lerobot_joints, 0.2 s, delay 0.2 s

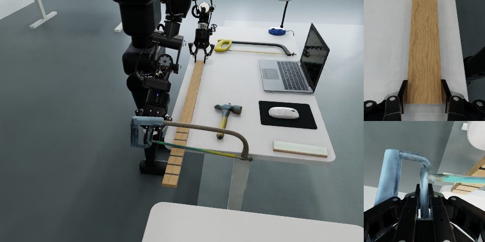R joints 69 -15 -99 77 74 -21 0, 176 -609 63, -10 -74 -67, 98 3 -18, 14. L joints -59 15 25 -72 -56 -4 14, 262 51 22, 0 -61 -79, -100 -2 1, 46. Camera 434 -1277 703, -16 76 -63, 98 19 -2
{"right_j1.pos": 69.0, "right_j2.pos": -14.6, "right_j3.pos": -98.8, "right_j4.pos": 76.9, "right_j5.pos": 74.3, "right_j6.pos": -20.8, "right_j7.pos": -0.3, "right_grip.pos": 16, "left_j1.pos": -59.2, "left_j2.pos": 14.5, "left_j3.pos": 25.3, "left_j4.pos": -72.3, "left_j5.pos": -56.4, "left_j6.pos": -3.6, "left_j7.pos": 14.2, "left_grip.pos": 52}

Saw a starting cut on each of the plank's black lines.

{"right_j1.pos": 67.7, "right_j2.pos": -13.7, "right_j3.pos": -98.9, "right_j4.pos": 72.6, "right_j5.pos": 74.1, "right_j6.pos": -20.3, "right_j7.pos": -3.6, "right_grip.pos": 0, "left_j1.pos": -58.7, "left_j2.pos": 12.4, "left_j3.pos": 25.0, "left_j4.pos": -70.5, "left_j5.pos": -56.5, "left_j6.pos": -3.6, "left_j7.pos": 14.0, "left_grip.pos": 0}
